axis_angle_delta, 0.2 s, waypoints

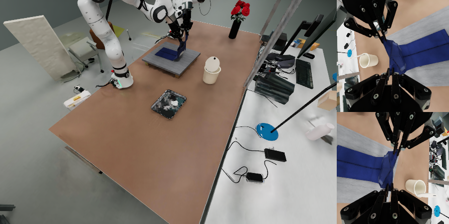R 324 -67 293, 32 31 -90, 90 19 39, 12. L 325 58 297, 28 -36 -89, -88 27 -39, 12. Camera 850 -1146 862, -31 50 -81, 86 51 -2

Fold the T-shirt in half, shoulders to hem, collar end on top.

right position: -4.4 -1.0 -0.7; rotation: 0.15 -0.99 -0.05 6.6; gripper: 0.0
left position: -3.8 0.3 -1.1; rotation: -0.21 -0.97 0.14 6.7; gripper: 0.0
